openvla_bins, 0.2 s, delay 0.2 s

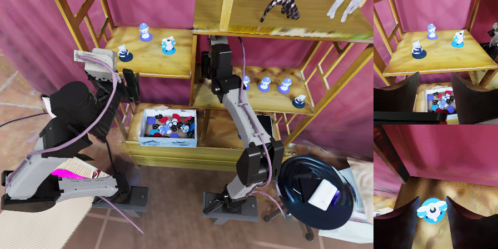R 97 -234 828, -7 -62 79, 100 -6 4, 46. L -167 -139 558, 16 -87 47, 99 15 -7, 58. Camera 900, 1 -54 -84

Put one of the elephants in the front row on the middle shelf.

128 128 128 129 129 127 40 128 128 128 128 128 128 171
